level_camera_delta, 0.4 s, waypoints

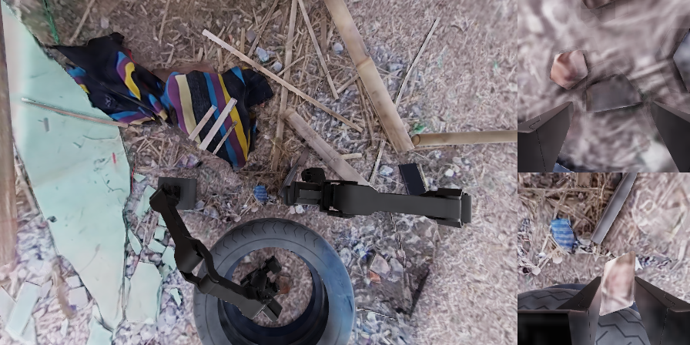R 162 616 -51, -14 99 -8, 99 14 0, 23. L 23 807 -387, 19 98 4, -75 17 -64, 70. Camera 834, 0 100 5, 100 0 0

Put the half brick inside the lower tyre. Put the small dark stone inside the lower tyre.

R500500500500500500478 L499491500499499499498
